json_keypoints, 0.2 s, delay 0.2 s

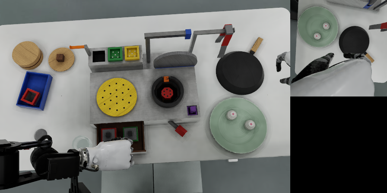R 393 -345 215, 6 18 -98, 98 15 9, 20, tips -1 127 192, 0 168 211, -15 120 159, -37 126 154, -58 132 150. L 215 93 42, 5 -5 -100, -7 -100 4, 16, tips 6 109 200, 7 161 212, 18 115 159, 40 119 155, 62 123 151. Camera 150 -4 866, 30 1 -95, -5 -100 -3
{"right": {"points": [386.0, -367.7, 332.8, 373.1, -348.6, 213.4, 412.8, -342.4, 216.9], "thumb": [-0.7, 126.8, 192.0], "index": [-0.3, 168.4, 210.9], "middle": [-15.4, 120.4, 159.3], "ring": [-37.0, 126.1, 154.3], "little": [-58.4, 132.2, 150.3]}, "left": {"points": [209.0, 98.2, 162.1, 213.9, 74.8, 43.1, 216.4, 110.6, 41.6], "thumb": [6.0, 109.4, 199.6], "index": [7.3, 160.8, 212.4], "middle": [18.3, 114.7, 159.2], "ring": [40.5, 119.3, 155.2], "little": [62.3, 123.1, 151.0]}}

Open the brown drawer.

{"right": {"points": [386.0, -367.8, 332.7, 370.3, -349.1, 213.0, 415.5, -342.0, 217.0], "thumb": [-0.7, 127.4, 191.8], "index": [-0.4, 167.6, 210.9]}, "left": {"points": [188.6, 97.3, 162.9, 193.2, 77.2, 43.8, 195.3, 105.7, 42.5], "index": [7.3, 160.7, 212.4]}}
